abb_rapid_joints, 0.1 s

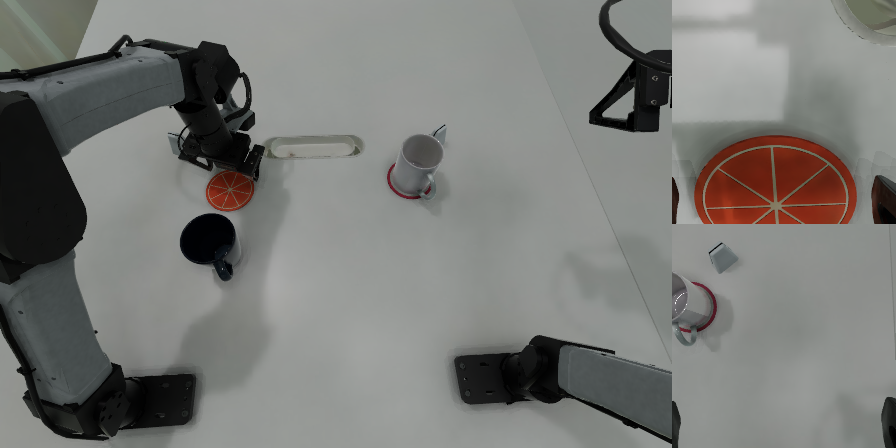R joints -14 77 98 -84 -5 -12, 274 -364 309, 46 -2 -89, -2 -100 1, 98. L joints -18 127 99 -61 0 0, 406 177 30, 1 -1 -100, -31 -95 0, 97. Camera 50 -5 560, 39 -4 -92, -6 -100 2
T_ROB_R: MoveAbsJ [-13.7,77.5,98.5,-84.2,-5.3,-11.7], vmax, fine, tool0;
T_ROB_R: g_MoveTo 98.2;
T_ROB_L: MoveAbsJ [-18.1,127.4,99.4,-61.5,0.2,0.2], vmax, fine, tool0;
T_ROB_L: g_MoveTo 97.4;

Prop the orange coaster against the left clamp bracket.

T_ROB_L: MoveAbsJ [-18.1,127.7,96.7,-58.9,0.2,0.2], vmax, fine, tool0;
T_ROB_L: g_MoveTo 98.2;
